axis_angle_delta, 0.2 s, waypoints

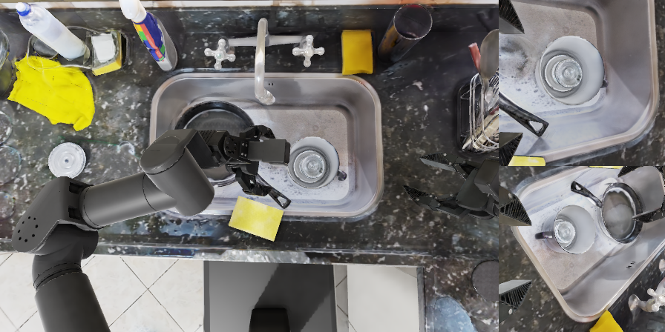R 370 -313 282, 35 54 -76, 84 -54 1, 67. L 396 -14 197, -4 -49 -87, -100 9 0, 108. Camera 291 -3 1017, 13 6 -99, 0 -100 -6

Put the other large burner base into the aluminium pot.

right position: 0.0 0.0 0.0; rotation: 0.00 0.58 -0.82 0.1; gripper: 6.8
left position: -0.2 3.4 1.0; rotation: -0.21 0.02 0.98 4.6
